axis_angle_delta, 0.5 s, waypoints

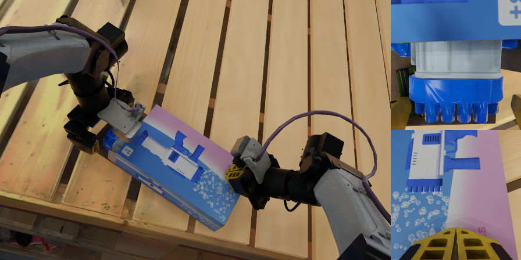R 274 -207 81, 23 65 -72, 94 -35 -1, 0. L 321 61 34, -16 -37 -92, -93 36 2, 90. Camera 1 -5 709, 49 -15 -86, 16 -95 26

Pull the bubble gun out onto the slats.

right position: -1.3 -0.5 -2.2; rotation: -0.50 0.85 -0.18 5.7
left position: -0.1 -0.8 0.3; rotation: -0.99 -0.05 0.15 1.4; gripper: 7.8
